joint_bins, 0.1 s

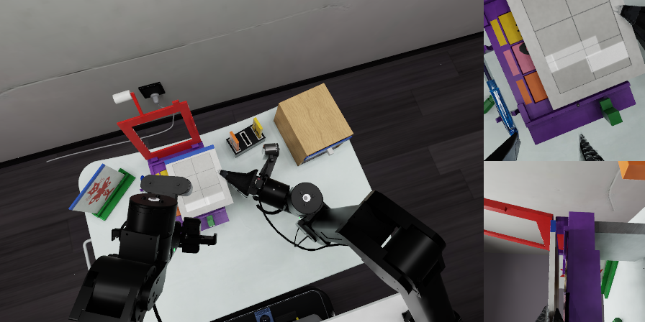R joints 27 135 50 88 -23 88, 434 -19 127, 66 75 3, 5 -1 -100, 3. L joints -30 97 86 -53 -4 -5, 363 104 207, 31 -14 -94, -41 -91 0, 41. Camera 303 -3 807, 21 -9 -97, -34 -94 1

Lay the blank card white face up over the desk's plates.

128 128 128 127 128 129 0 128 128 128 128 128 128 120
